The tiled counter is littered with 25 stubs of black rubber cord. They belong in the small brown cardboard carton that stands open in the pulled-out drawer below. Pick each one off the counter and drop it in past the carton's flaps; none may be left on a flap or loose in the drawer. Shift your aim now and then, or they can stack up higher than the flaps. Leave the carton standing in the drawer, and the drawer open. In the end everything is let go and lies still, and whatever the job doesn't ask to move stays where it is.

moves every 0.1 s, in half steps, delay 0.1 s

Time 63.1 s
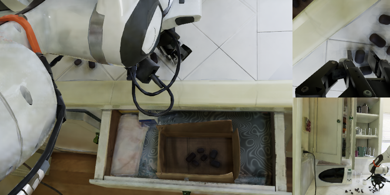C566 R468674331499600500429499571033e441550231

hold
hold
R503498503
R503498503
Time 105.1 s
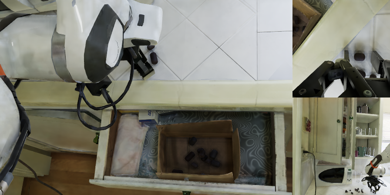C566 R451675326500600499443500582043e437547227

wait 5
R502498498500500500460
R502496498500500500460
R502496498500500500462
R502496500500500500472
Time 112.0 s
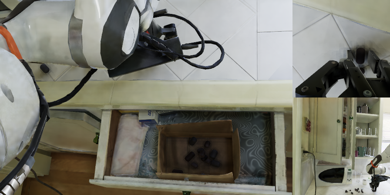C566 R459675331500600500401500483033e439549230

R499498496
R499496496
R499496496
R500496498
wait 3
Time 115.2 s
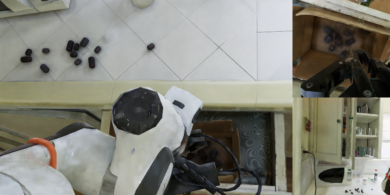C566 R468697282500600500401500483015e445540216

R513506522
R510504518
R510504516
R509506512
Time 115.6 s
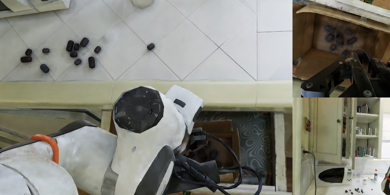C566 R469697283500600500401500483015e445541218

R506508509
R503508503
R502504500
hold
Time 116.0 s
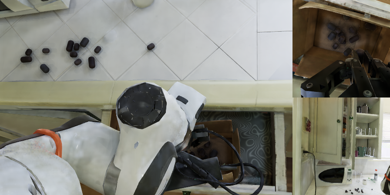C566 R470698284500600500401501484015e445542220

hold
R498496498
R498496498
R498496498
R498496498
R498496498
R498496498
R498496498
R498496498
R498496498
R498496498
R498496498
hold
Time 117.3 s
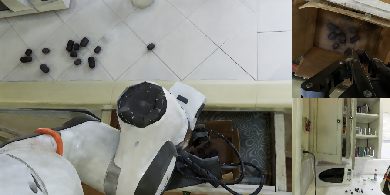C566 R470698284500600500401500484015e445542220

hold
hold
hold
hold
R502502498500500500518
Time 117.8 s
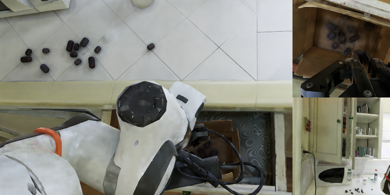C566 R469698285500600500401500484015e445542220

R502502498500500500518
R502480498500500500518
R502460498500500500509
R498410502500508500500
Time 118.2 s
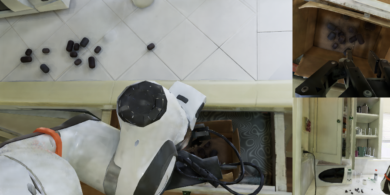C566 R470697284500600500401500484033e445541218

R494364510500520500500
R484332538502548500500
R476316565502570502500
R467344608502590500500
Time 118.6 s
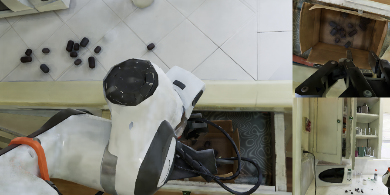C566 R469681287500600499400500495033e447536207

R465380643502600498500
R464436674499604494500
R460482694494606493500
R461522706492600494500
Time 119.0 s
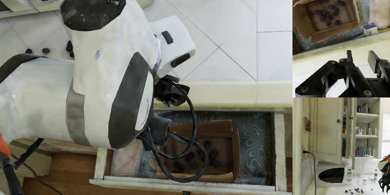C566 R464658305497600503409496542033e447535202

R462546712490592494500
R470574683490572494500
R477592653492554494500
R488598599495534495500
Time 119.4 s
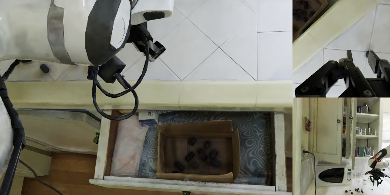C566 R458660330498600502434497575033e441543221

R493592557495520495500
R496572528497512497500
R498554517500510498500
R498534517502508500500
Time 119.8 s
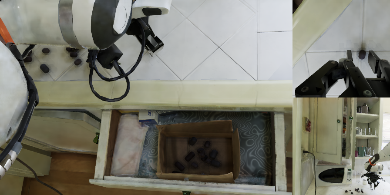C566 R457671336500600498440501580033e437551232

R498524519504508499500
R498520519504506499500
R496520519504506499500
R496520519504506499500
R496520519504506499500
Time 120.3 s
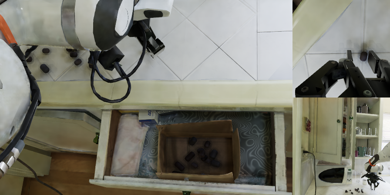C566 R457672336500600498441501581033e437552233

R498520517502506500500
R499516513
R500510510
R501502506
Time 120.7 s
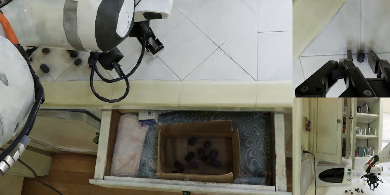C566 R457675338500600499443501582033e437553234

hold
hold
hold
hold
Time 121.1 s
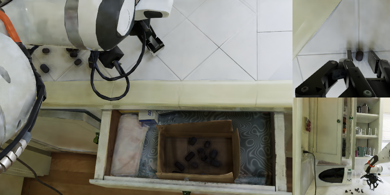C566 R457675339500600499443500583033e437554235

R499498496
R499498496
R499498496
R499498496
R499498496
R499498496
R499498496
R499498496
R499498496
R499498496
R499498496
R499498496500500500467
R499498496500500500467
R499498496500500500471
R499498496500500500481
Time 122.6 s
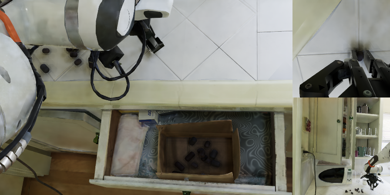C566 R457675339500600499444500583016e437554235

R499484496500500500488
R499470496500500500488
R505442485500498500488
R510420473
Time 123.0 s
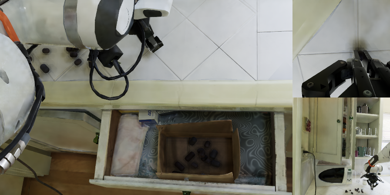C566 R456673339499600500444500583012e437552234

R533424427500490498490
R551434384499482496490
R566462341499472496490
R571482318500466498490
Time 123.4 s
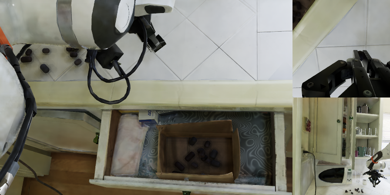C566 R461663331500600499441501581012e440546225

R572500311502460500490
R570510312506458501490
R563542326506456501490
R558570339508456500490
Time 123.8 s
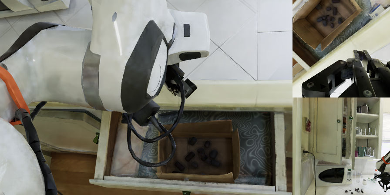C566 R473663305500600496429503570012e446537209

R543612375508460500490
R534642408508462498490
R523650450505472497490
R520648481503480495490
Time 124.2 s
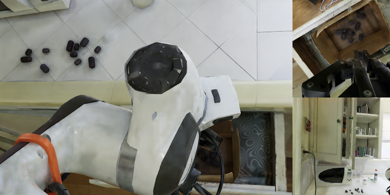C566 R478678284498600498417499556012e450535203

R521622503503488493490
R524600513502492491490
R524564517503494493490
R525534521503494493490
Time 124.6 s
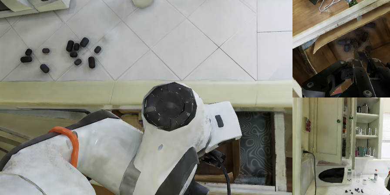C566 R478695280498600498415499553012e447540216

R524514523503494495490
R522504524505496495490
R519502522505496497490
R519504518503496497490
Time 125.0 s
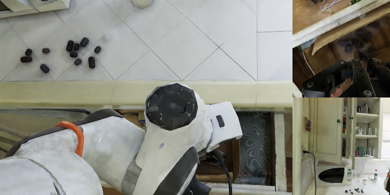C566 R478697281498600498415500552012e447542219

R516506515
R512508509
R505508505
R500506502
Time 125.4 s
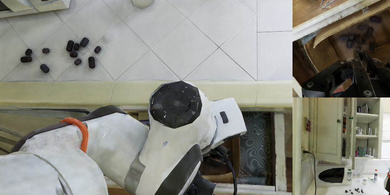C566 R481697283499600499414500551012e447542220

hold
hold
R500496500
R500496500
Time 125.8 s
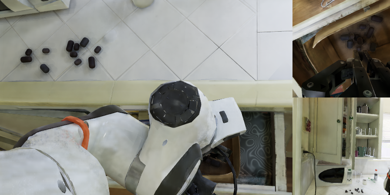C566 R481698283500600499414500551012e447543222

R500496498
R500496498
R500496498
R500496498
R500496498
R500496498
R500496498
R500496498
R500496498
R500496498
R497498497
R497498497
R497500497
R497500495
R497500495
R497500497
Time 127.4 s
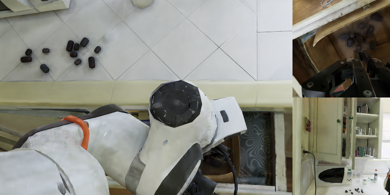C566 R481698283500600500414500551012e447543221

hold
hold
hold
R498500498500500500521
R498500498500500500521
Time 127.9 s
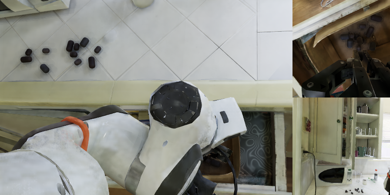C566 R481698283500600500414500551013e447543221

R498482498500500500520
R500464500500500500511
R497420505
R494382508
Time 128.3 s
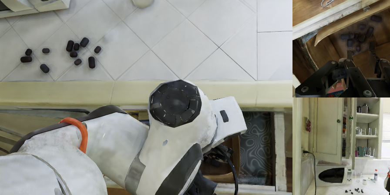C566 R481696283500600499413500550033e447541218

R481348525
R469328542502506502500
R452342577502508502500
R440364606502510500500
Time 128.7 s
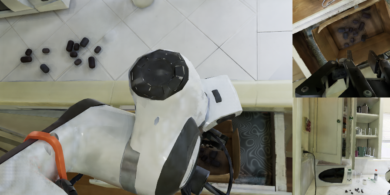C566 R479676287499600499413500550033e449535204

R428412635501510496500
R423456655499510494500
R407492661494510493500
R396514665493510495500
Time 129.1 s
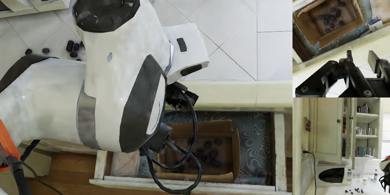C566 R467658303498600503415497552033e448534200

R383526660492510494500
R374528656495510495500
R364528642495510495500
R360526631495510497500
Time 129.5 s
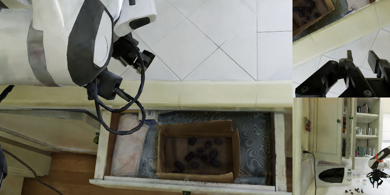C566 R450658322499600501416498554033e441539214

R372534611495510497500
R385544598498508498500
R415560577498508498500
R438574559496506499500
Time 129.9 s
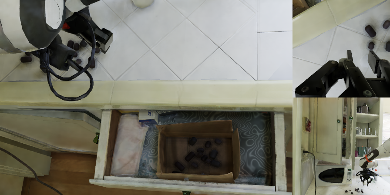C566 R431659336499600501417499556033e433546225

R464576541496506499500
R478574530498506498500
R486564522500506500500
R488556517
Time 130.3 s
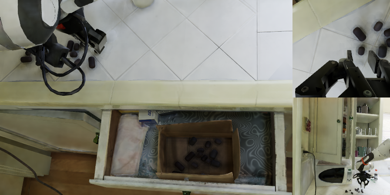C566 R426667339500600499417501556033e430551231

R487546515502506502500
R487542513
R487536513
R487532513
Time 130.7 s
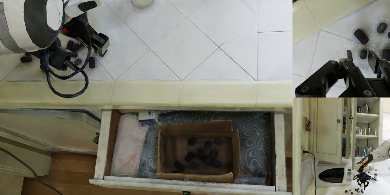C566 R426671339501600498417502556033e429552232

R487530513
R487528513
R487528513
R487528513
R491526512
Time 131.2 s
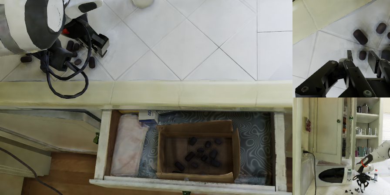C566 R426672339500600499418501557033e429553233

R496518509
R499508506
R501498506
R501498504
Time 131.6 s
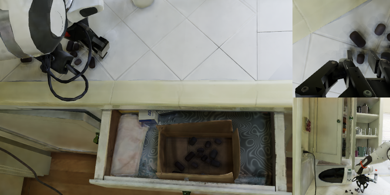C566 R425675340500600499419500558033e428554234

R499498504
R499498504
R498498502
hold
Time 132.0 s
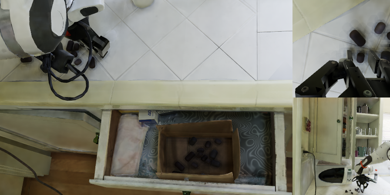C566 R425675340500600500419500558033e429554234

hold
hold
hold
R500498498500500500467
R500498498500500500467
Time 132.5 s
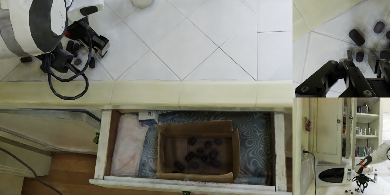C566 R425675341500600500419500558031e428554234

R500498498500500500471
R500498498500500500481
R500484498500500500488
R500468498500500500488
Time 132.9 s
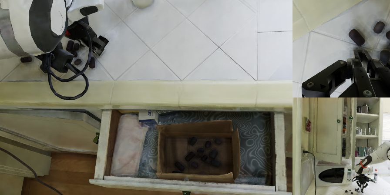C566 R425675341500600500419500558012e429554234

R512438491500498500488
R524412480
R568412449
R610422424497496497490
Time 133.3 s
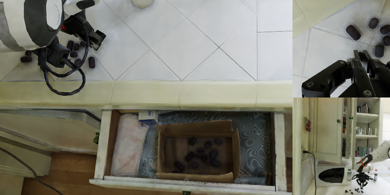C566 R425669342499600501419499559012e430552232

R643450391495492497490
R658474365496490499490
R651490342496488501490
R638496331498486500490
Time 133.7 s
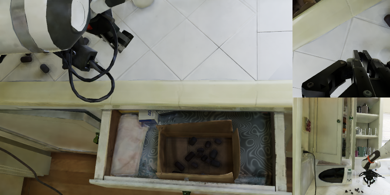C566 R446662332500600499419501559012e437545224

R612502318502486500490
R592504309504484501490
R572536313504484501490
R558564321505484503490
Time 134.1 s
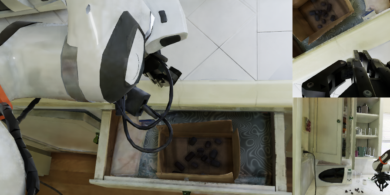C566 R466663310501600497418503557012e445538211

R540610353505484503490
R527644385504486501490
R514652425504488501490
R506652455502490500490
